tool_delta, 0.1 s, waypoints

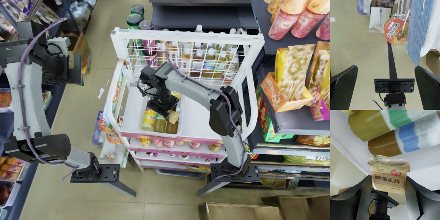R 9 756 390, -4 100 -5, 56 6 83, 49. L -366 567 431, 0 88 48, 100 1 -1, 87. Camera 898, -1 88 48, 100 2 0

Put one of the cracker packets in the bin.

R522481535502502478494 L500500500
